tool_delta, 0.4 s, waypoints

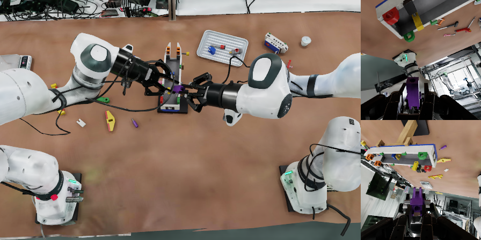R 16 811 502, -76 48 44, -33 30 -89, 22. L -22 840 531, 87 47 -17, 34 -31 89, 35. Camera 1221, 0 90 43, 100 0 0

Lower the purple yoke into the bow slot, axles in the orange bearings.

R492496499501499500478 L500501499500500500501
